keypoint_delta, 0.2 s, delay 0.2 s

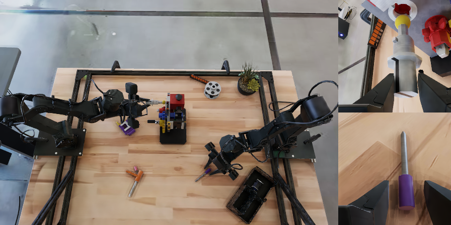R 168 1017 184, -63 65 -43, -61 -7 79, 28. L -95 902 449, 80 44 41, 0 69 -72, 18. Camera 1030, 0 91 41, 100 0 0

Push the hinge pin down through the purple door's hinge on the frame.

R500500499483497523517501478 L500500500500488513500512487
